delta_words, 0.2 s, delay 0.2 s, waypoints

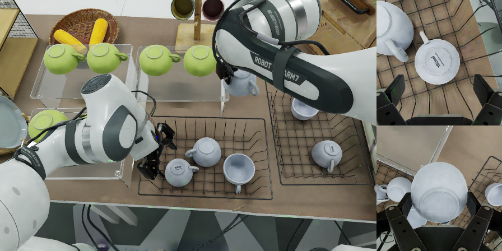R 124 619 487, 2 100 4, 90 -3 44, 81. L -80 775 299, 35 93 -14, -36 -1 -93, 88. Camera 855, -3 88 48, 100 3 0

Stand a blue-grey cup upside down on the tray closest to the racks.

R left 63 up 7 away 35 tipnear 2 ccw 30 close 40 L right 11 down 6 cw 1 tipright 1 close 1
